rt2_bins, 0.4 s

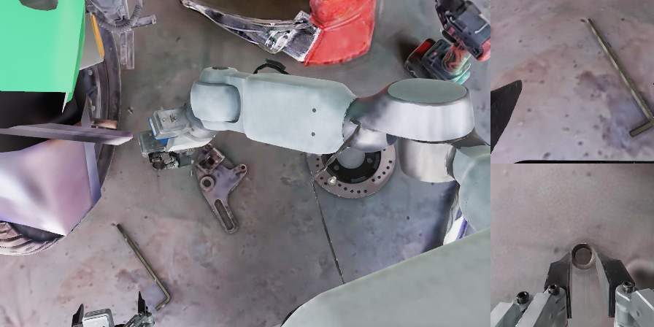R 437 131 12, 1 47 -88, 100 -3 0, 20. L 211 283 101, 70 -11 -71, -15 -99 0, 100. Camera 117 67 1201, 21 -8 -97, -35 -94 0

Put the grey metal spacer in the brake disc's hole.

0 128 129 137 128 128 128 241 128 128 128 128 128 128 0
